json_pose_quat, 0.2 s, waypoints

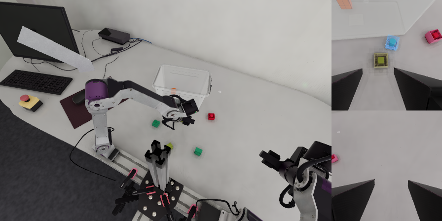R 228 -340 188, 56 -12 -82, -20 -98 0, 59. L 312 76 61, 50 6 -87, 12 -99 0, 54. Camera -83 -64 716, 51 28 -82, 48 -88 0
{"right": {"position": [0.228, -0.340, 0.188], "rotation": [0.032, 0.949, -0.096, 0.298], "gripper": 0.059}, "left": {"position": [0.312, 0.076, 0.061], "rotation": [0.013, -0.964, -0.059, -0.258], "gripper": 0.054}}

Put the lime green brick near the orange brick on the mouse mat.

{"right": {"position": [0.228, -0.339, 0.187], "rotation": [0.032, 0.950, -0.093, 0.297], "gripper": 0.060}, "left": {"position": [0.314, 0.073, 0.063], "rotation": [0.013, -0.964, -0.058, -0.260]}}
